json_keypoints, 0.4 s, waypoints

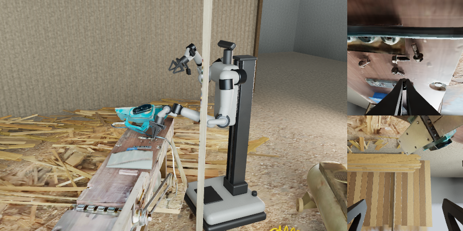R 282 -252 372, 80 0 -60, -1 100 -2, 89. L 521 86 38, 40 19 -90, -78 58 -23, 4. Camera 982 1775 818, -31 -89 -34, -94 33 0
{"right": {"points": [186.1, -251.5, 444.3, 282.2, -306.6, 372.8, 281.3, -197.2, 371.0]}, "left": {"points": [472.8, 63.3, 146.0, 511.1, 93.2, 35.6, 530.3, 79.1, 41.2]}}

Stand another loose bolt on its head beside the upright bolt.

{"left": {"points": [508.6, 80.2, 164.8, 546.3, 64.7, 51.5, 563.3, 58.3, 59.8]}}
